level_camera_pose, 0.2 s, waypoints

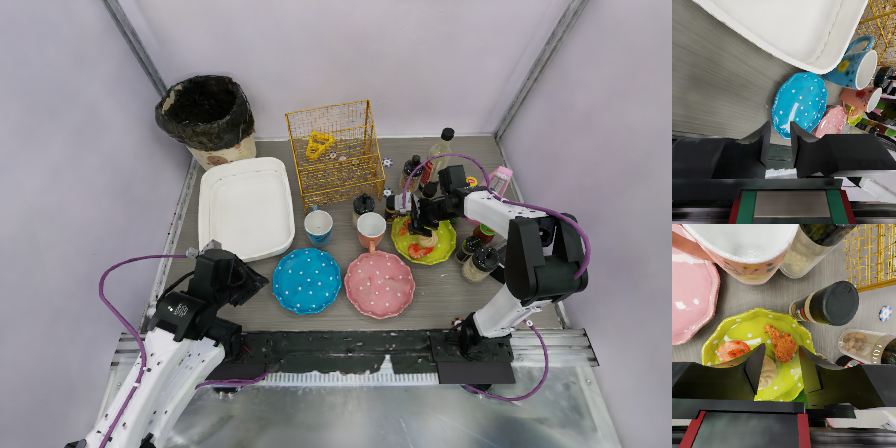R 208 794 466, -62 75 23, 5 -25 97, 52. L -219 741 262, 14 78 61, 74 -49 46, 30. Camera 849, -2 86 51, 100 3 0
R552698367438575523505475597052 L445685316514578561574451546030

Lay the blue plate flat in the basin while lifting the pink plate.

R552690363444579526521483596053 L449693308517582555570450552029
